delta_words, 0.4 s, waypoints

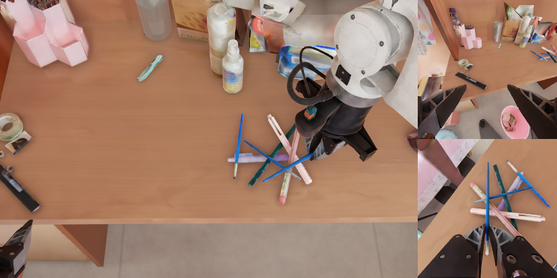R 143 681 339, -19 97 -14, -56 1 83, 5. L -304 604 202, 21 59 78, 96 1 -27, 80. Camera 703, -3 88 47, 100 4 0

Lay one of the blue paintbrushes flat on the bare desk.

R left 2 up 32 near 1 tipaway 8 tipright 11 close 4
